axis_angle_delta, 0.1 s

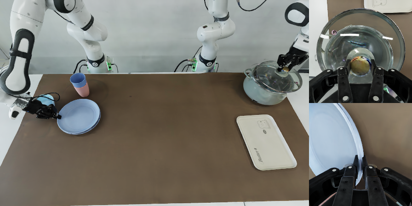R 516 -520 48, -3 57 -82, 7 -82 -57, 7. L 357 686 239, 1 3 -100, 4 -100 -3, 46. Camera 1043 -36 899, -58 4 -81, 3 100 2

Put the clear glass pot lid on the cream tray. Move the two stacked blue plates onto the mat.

right position: -0.7 1.7 2.9; rotation: -0.06 1.00 0.02 1.3; gripper: 0.0
left position: 4.8 -1.4 0.4; rotation: -0.56 0.39 0.73 2.7; gripper: 0.6
